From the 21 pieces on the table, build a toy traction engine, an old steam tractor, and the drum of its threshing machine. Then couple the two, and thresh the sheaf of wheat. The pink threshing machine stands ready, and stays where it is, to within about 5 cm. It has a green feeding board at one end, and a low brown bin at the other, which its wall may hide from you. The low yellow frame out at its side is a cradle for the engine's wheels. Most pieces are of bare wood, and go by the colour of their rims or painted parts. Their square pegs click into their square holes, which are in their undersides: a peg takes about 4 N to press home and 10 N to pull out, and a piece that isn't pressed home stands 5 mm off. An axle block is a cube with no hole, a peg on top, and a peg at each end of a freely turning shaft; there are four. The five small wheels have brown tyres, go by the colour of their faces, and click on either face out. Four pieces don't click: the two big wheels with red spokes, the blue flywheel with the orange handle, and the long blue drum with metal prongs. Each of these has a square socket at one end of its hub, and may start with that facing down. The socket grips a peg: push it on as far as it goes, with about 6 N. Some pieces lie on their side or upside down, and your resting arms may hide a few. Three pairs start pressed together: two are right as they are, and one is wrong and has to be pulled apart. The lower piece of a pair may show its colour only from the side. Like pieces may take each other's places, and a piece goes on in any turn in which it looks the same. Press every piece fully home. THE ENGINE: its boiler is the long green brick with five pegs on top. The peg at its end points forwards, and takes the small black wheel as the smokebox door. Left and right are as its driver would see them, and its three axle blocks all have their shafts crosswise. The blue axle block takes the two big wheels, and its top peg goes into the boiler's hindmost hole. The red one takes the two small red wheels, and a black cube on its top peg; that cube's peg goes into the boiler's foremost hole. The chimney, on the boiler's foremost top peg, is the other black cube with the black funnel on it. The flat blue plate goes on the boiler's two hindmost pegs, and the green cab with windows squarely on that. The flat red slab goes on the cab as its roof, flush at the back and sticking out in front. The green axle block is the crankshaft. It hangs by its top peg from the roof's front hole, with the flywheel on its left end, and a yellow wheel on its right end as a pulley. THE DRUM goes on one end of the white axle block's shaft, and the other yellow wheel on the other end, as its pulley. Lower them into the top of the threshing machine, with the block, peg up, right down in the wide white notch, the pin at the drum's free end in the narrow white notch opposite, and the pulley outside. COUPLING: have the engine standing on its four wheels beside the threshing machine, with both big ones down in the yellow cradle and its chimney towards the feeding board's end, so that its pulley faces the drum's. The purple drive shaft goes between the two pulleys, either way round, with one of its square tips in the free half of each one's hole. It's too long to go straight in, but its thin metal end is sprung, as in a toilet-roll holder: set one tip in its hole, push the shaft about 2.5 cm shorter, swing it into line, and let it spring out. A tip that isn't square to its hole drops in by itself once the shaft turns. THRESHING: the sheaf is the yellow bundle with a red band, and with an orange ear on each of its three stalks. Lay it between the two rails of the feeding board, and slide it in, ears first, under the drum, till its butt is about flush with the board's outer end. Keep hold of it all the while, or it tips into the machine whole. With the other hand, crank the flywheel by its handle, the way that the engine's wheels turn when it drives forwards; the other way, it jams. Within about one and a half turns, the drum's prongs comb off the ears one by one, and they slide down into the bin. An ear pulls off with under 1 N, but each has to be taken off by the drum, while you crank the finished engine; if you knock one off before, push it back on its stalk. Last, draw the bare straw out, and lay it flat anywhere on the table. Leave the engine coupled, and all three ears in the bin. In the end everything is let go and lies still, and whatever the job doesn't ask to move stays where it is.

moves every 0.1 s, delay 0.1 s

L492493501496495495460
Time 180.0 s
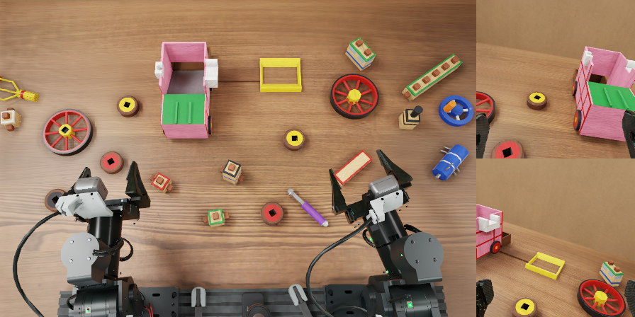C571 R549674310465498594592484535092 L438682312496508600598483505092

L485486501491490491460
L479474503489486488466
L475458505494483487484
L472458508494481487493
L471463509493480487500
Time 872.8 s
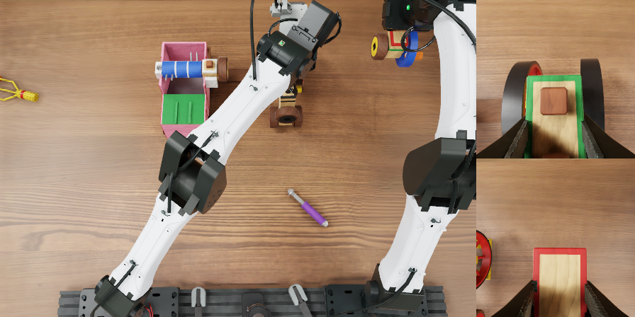C571 R574669382498586552600503498031 L524694382501574567600499499031

L500508498
L499506497500501502490
L500502498501500502490
L500502499
L500502499
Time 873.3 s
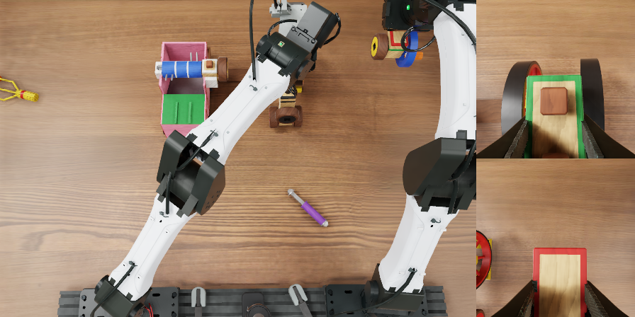C571 R574669382498586552600503498031 L524694382501574567600499499031

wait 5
L500502499
L500502499
L500502499
L500502499
L499502499
L500502499
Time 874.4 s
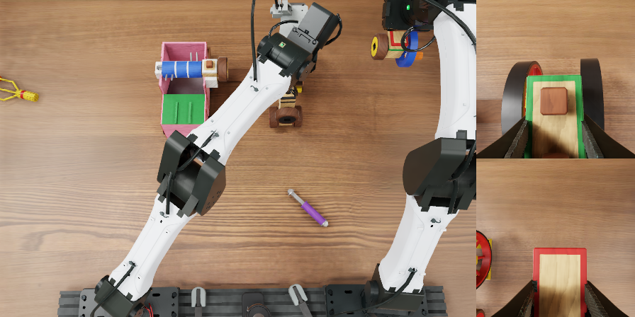C571 R574669382498586552600503498031 L524694382500574568600500499031

L499502499
L499503499
L499502499
L500500499
L502498499499501501490
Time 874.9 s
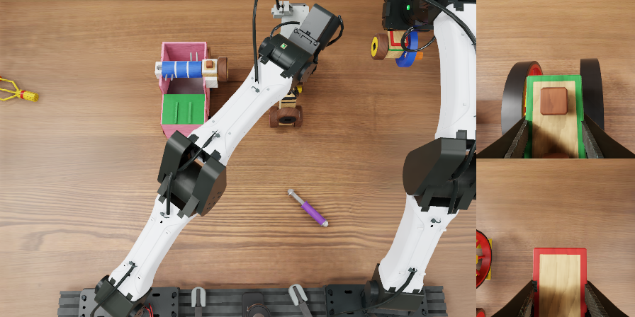C571 R574669382498586552600503498031 L524694382500573568600501499031

L503496500
L504495500
L503495499
L502494499501501501490
L499493500
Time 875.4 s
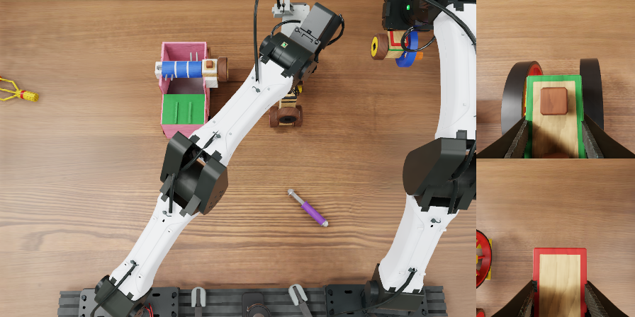C571 R574669382498586552600503498031 L524694382499573568600502499031

L496492501
L495491501
L495492500
L495492500
L495492500
L495492500
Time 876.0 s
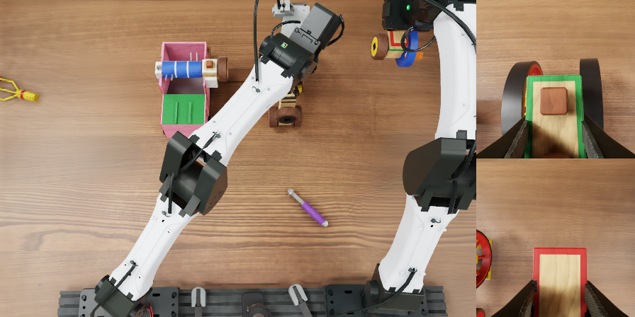C571 R574669382498586552600503498031 L524694382499573568600502499031

L496492500
L496492501
L496492501
L496492501
L496492501
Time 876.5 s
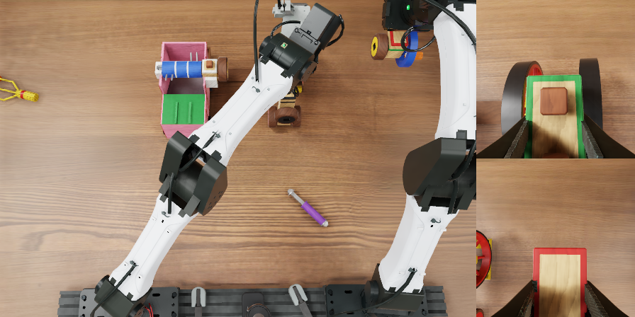C571 R574669382498586552600503498031 L524694382499573568600503498031

L497492501
L499492501
L501492501
L502492501
L502492501
L502492501
L502492501
L502492501
L502492501
L501492501
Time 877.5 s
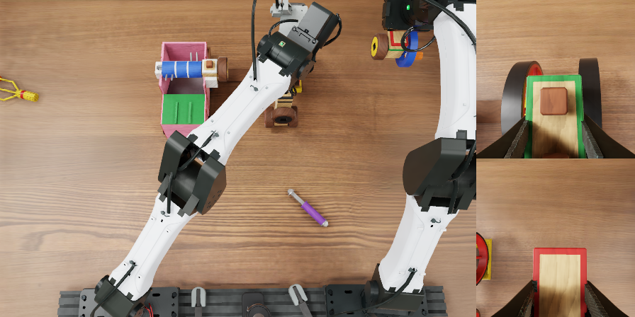C571 R574669382498586552600503498031 L523694382498574567600504498031

L501492502
L500493502
L499493502
L498494501
L498495501
L499496501
L499497501
L499497501
L499498501
L499499500
hold
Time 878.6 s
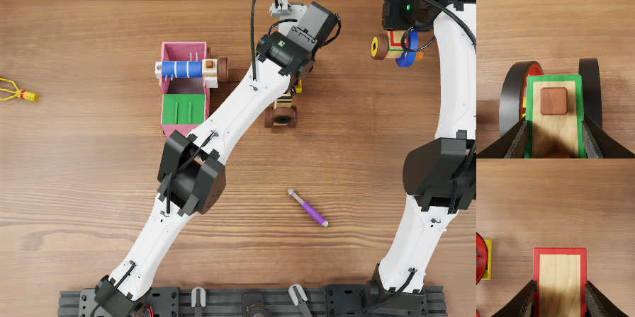C571 R574669382498586552600503498031 L522694382498574567600504498031

L499500500
L499501501
hold
hold
hold
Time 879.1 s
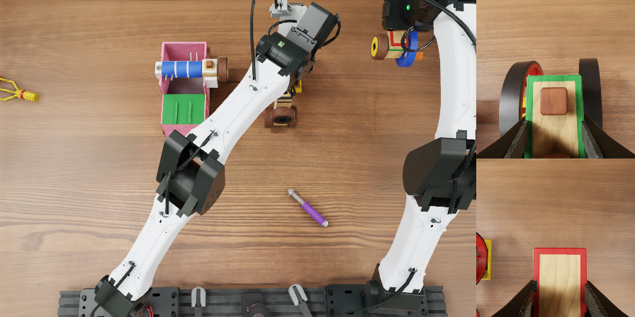C571 R574669382498586552600503498031 L522695382498574567600504498031

hold
hold
hold
L497498501
L496498501
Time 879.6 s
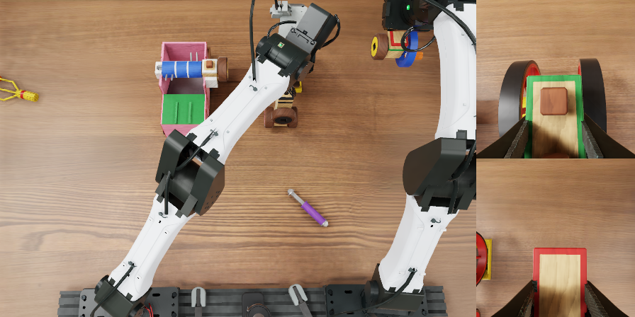C571 R574669382498586552600503498031 L523695382500574567600502497031

L496498501
L497499501
L497500501
L497500500
L498501500
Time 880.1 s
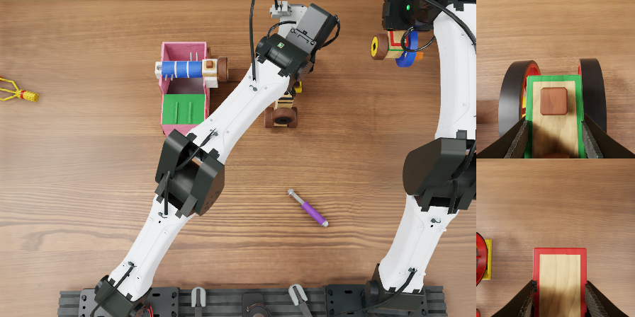C571 R574669382498586552600503498031 L523695382500574567600502497031

L498502500
L498502500
L498503500
L499504500
L499504500
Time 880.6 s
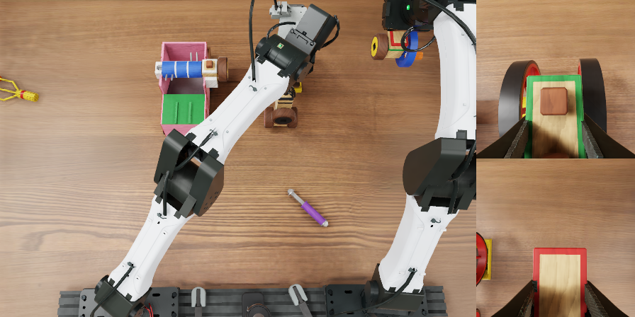C571 R574669382498586552600503498031 L523695382500574568600502497031

L499505500
L500505500
L500505500
L501505500
L502505500
L502505501
L503505501
L504505501
L505504501
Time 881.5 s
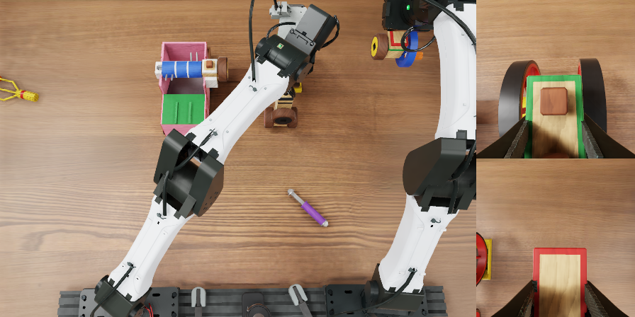C571 R574669382498586552600503498031 L523695382500574568600502497031

L506505502
L506505502
L506506502
L506505502
L506506502
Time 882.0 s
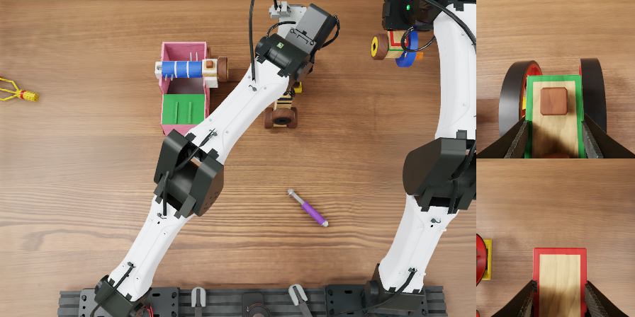C571 R574669382498586552600503498031 L523695381500574567600503497031

L506505501
L504505500
L503504501
L503504500
L502504500
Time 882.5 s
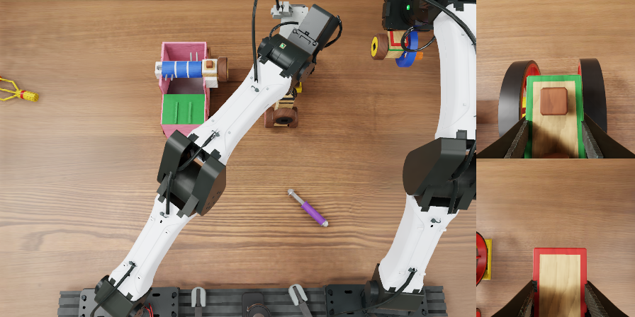C571 R574669382498586552600503498031 L523695382499574568600503498031

L502504500
L502504500
L502504500
L502504500
L502504500
L501505499
L501505498
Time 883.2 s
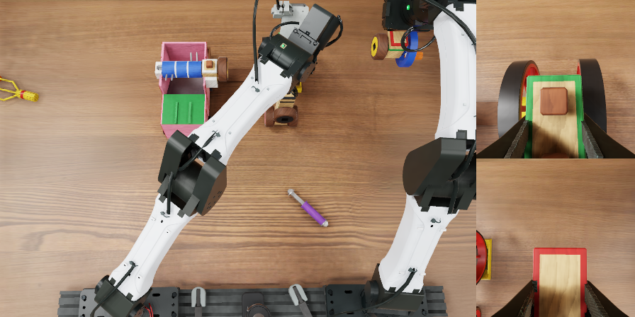C571 R574669382498586552600503498031 L524695382499573569600503499031

L501506497
L501506497
L501506497
L499503499
L498500501500500500490
L498499501500500500523
L498500501500500500523
L498499501500500500519
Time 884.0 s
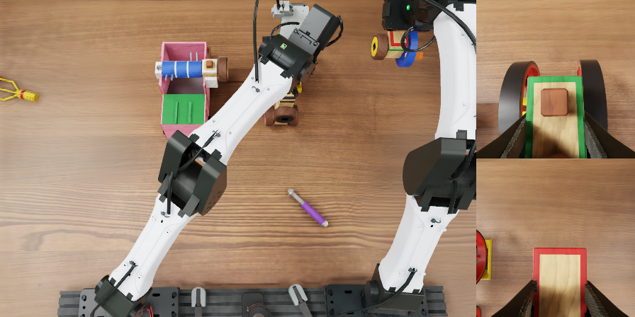C571 R574669382498586552600503498031 L523695383497572569600504500043

L501497500
L503494499499502497500
L504494499499502496500
L504486496499502496500
L505478492499502496500
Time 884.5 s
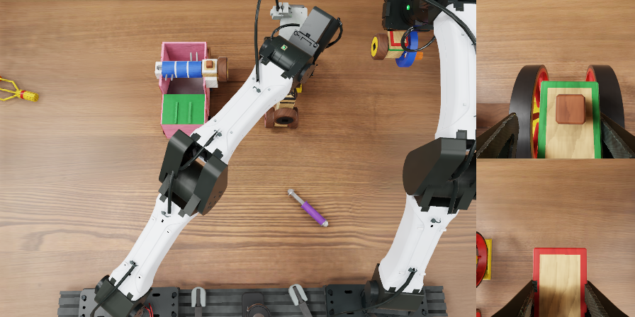C571 R574669382498586552600503498031 L522696383495572569600506501052

L502469494499504492500
L501458498501507486500
L498452498501512480500
L494445495502515477500
L492447488503519476500
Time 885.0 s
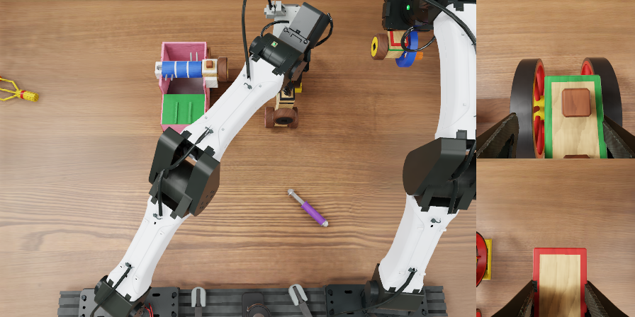C571 R574669382498586552600503498031 L521694382505575566600497496052

L492453481503521477500
L491463471503523479500
L490469466504524480500
L491475458505525481500
L493477455506524483500
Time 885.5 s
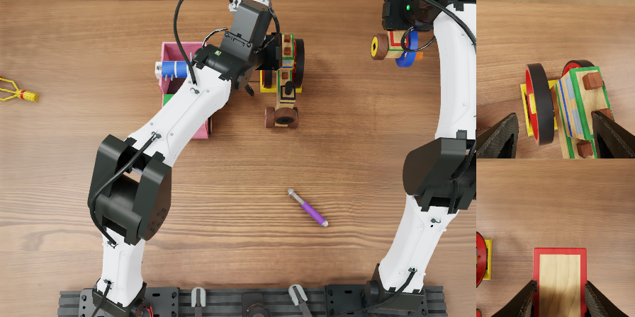C571 R574669382498586552600503498031 L513685377537566566593471477053

L498478460506521487500
L501479465506518489500
L502481470506516490500
L500482472505514492500
L500481476505512493500
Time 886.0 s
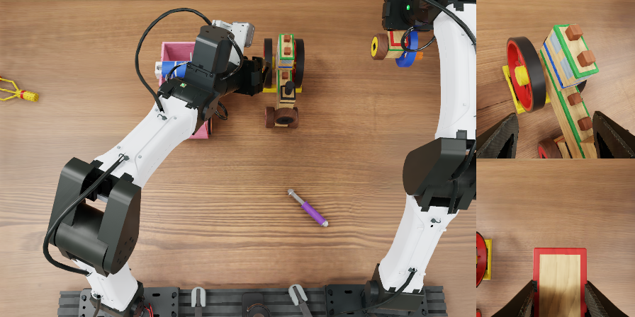C571 R574669382498586552600503498031 L509685365556557560583460461053

L501479480506510493500
L502478483506509494500
L501479484505508495500
L501479485506508495500
L501479485506508495500
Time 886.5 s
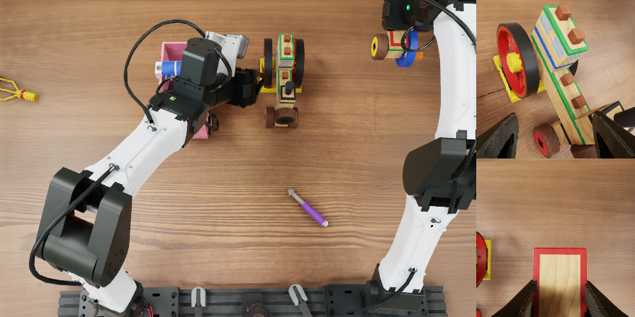C571 R574669382498586552600503498031 L508686359562553558579457455053

L501480486506507495500
L502480489505506496500
L503479491504506496500
L503479493504505496500
L503479493505505497500
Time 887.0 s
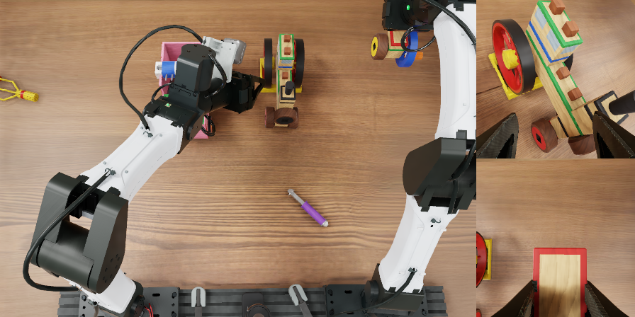C571 R574669382498586552600503498031 L507686357565551557576456452053

L503479493505505497500
L503479494505504497500
L503481496504504497500
L502490497502502498500
L501497499
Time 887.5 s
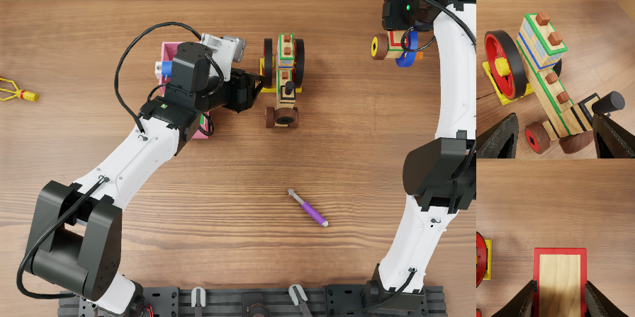C571 R574669382498586552600503498031 L508681356568547556574456448053

hold
hold
hold
R485499503
R470497506
R459495509501500500490
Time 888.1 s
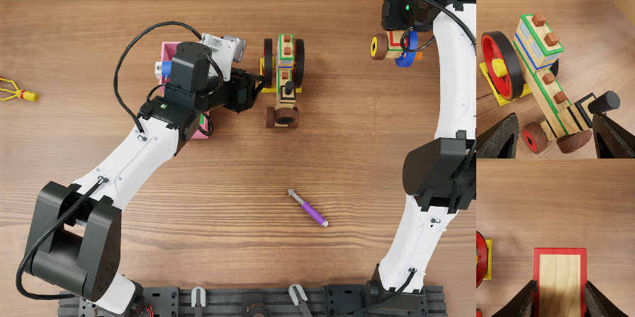C571 R573668382498586552600503498031 L508681356568547556573456448053

R454497509
R458502507
R464504505500504500490
R464505504500504500490
R463506502500504499490
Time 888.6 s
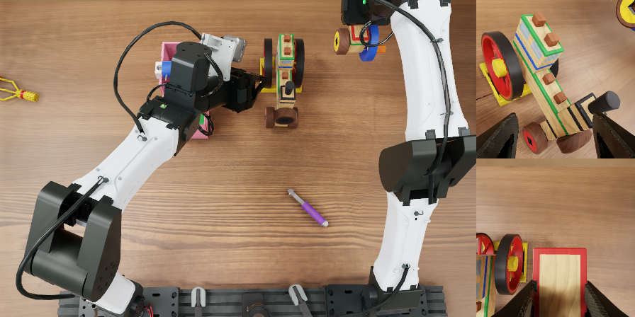C571 R553667384495585552600505502031 L508681356568547556573456448053

R464506501500504499490
R462508499499504499490
R464509498499504499490
R467509498500504499490
R478508499500504498490
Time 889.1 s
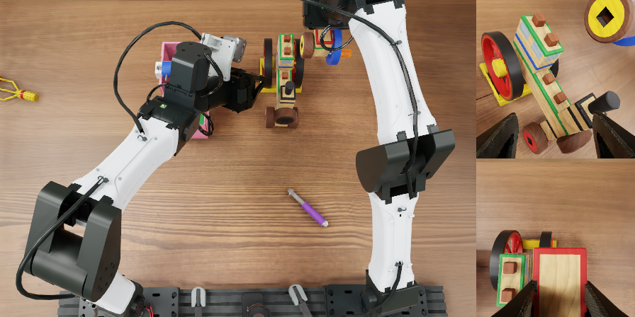C571 R536669383495586552600505502031 L508681356568547556573456448053

R484508499500505498490
R487510499500505498490
R487510499499504498490
R487511498499503498490
R489511499499502497490
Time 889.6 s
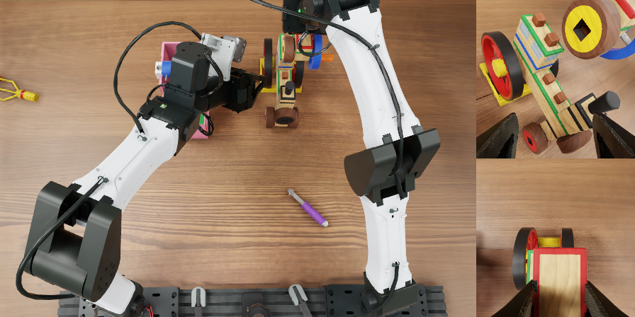C571 R528671381496585552600505500031 L508681356568547556573456448053

R492511499499502497490
R493511499499502497490
R493513499498502497490
R493514499498502497490
R493514500498502497490
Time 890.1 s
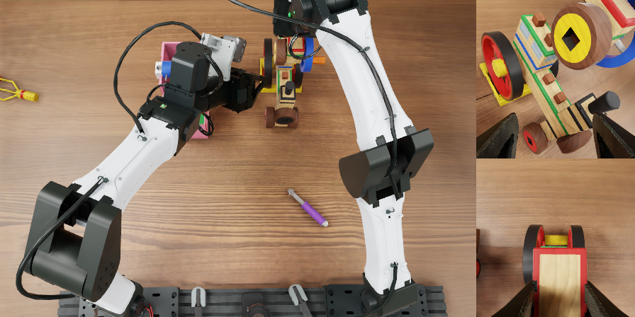C571 R524671380496586552600505500031 L508681356568547556573456448053

R496512500498502498490
R499510501499502498490
R500507501499502498490
R501507501499502498490
R500506501500502498490
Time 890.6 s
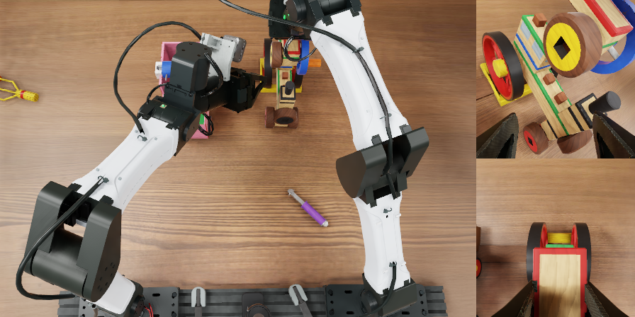C571 R523673380496586551600504499031 L508681356568547556573456448053

R500505501
R500504500
R500504500
R500503500
hold
